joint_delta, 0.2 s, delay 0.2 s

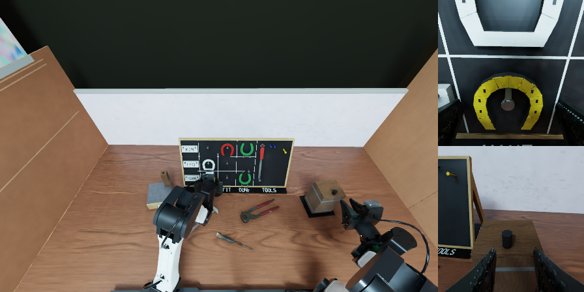R joints -54 80 18 53 -60 -8, 289 -409 195, 99 10 -8, 10 -100 1, 35. L joints -21 121 43 56 -18 -8, 474 138 61, 94 0 -34, 0 -100 0, 83. Camera -44 65 849, 69 3 -72, 2 -100 -2

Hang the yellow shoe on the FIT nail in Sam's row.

R505505492506496503501 L500500500500499500439
